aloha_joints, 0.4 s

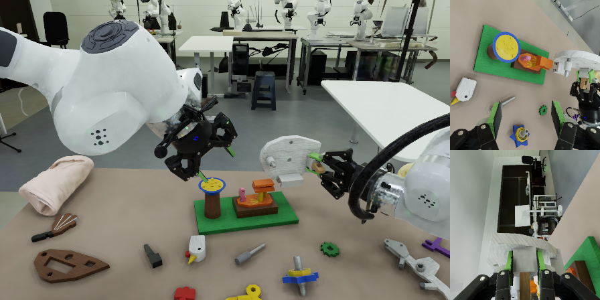R joints -8 8 13 -140 135 116 -68, 608 -203 144, 72 69 0, 0 0 -100, 32. L joints -64 -19 25 -140 29 159 -94, 448 41 223, 52 -33 -79, 38 -73 56, 70. Camera -112 2 541, 89 4 -45, 4 -100 0
[-1.119, -0.333, 0.441, -2.450, 0.508, 2.772, -1.645, 0.81, -0.132, 0.136, 0.229, -2.448, 2.359, 2.024, -1.179, 0.37]

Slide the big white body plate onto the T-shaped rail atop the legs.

[-1.119, -0.333, 0.441, -2.450, 0.508, 2.772, -1.645, 0.80, -0.105, 0.137, 0.236, -2.453, 2.403, 2.025, -1.208, 0.00]
